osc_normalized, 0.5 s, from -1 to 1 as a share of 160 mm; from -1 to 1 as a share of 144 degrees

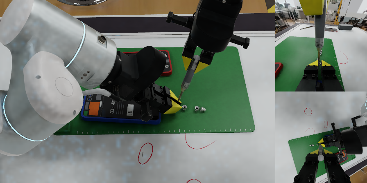R 718 -87 137, -3 24 -97, 24 94 23, 14. L 717 -61 38, 6 -74 -67, -100 -8 0, 8. Camera -4 29 846, 68 -1 -73, -2 -100 0

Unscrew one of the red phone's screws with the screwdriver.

[0.009, -0.001, 0.046, -0.007, 0.100, -0.407, 1.00, 0.014, 0.067, 0.064, -0.001, -0.002, 0.001, 0.44]
